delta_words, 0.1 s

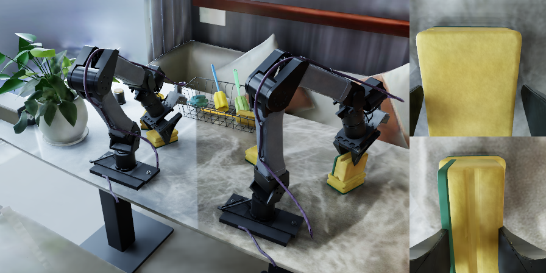R 422 664 965, 37 89 25, 56 0 -83, 34. L -156 730 1213, 37 89 26, 59 -1 -81, 87. Camera 757, 0 52 85, 100 0 0

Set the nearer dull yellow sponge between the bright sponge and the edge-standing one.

R right 0 close 12 L right 1 down 1 away 1 tipaway 0 close 39
